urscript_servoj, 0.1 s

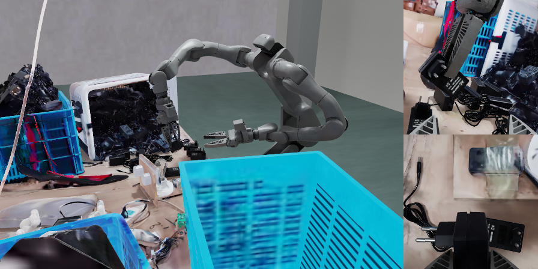R joints 55 -14 -119 -71 53 -36 66, 513 8 160, -17 19 -97, 98 13 -14, 33. L joints 94 42 39 -135 -14 -14 32, 339 13 153, 93 -34 -15, -29 -92 26, 67. Camera 976 1688 843, -32 -88 -34, -94 34 0
servoj([0.9677, -0.2421, -2.0688, -1.2403, 0.9183, -0.6318, 1.1565]) # right
rq_move(184) # right
servoj([1.6447, 0.7322, 0.6798, -2.3634, -0.2447, -0.2428, 0.5668]) # left
rq_move(112) # left

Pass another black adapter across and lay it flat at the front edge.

servoj([0.9462, -0.3040, -2.0254, -1.2464, 1.0249, -0.7229, 1.1161]) # right
rq_move(255) # right
servoj([1.6506, 0.7413, 0.6627, -2.3224, -0.2778, -0.3371, 0.5457]) # left
rq_move(103) # left
